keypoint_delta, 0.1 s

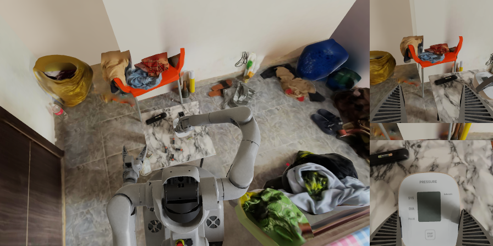R -33 1350 699, -12 92 37, 96 0 29, 116. L -304 1171 486, -7 35 93, 100 1 7, 119. Camera 1408, -1 87 48, 100 1 0

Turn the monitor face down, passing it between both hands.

R504497501531497510454502487 L500499502507500496506509500
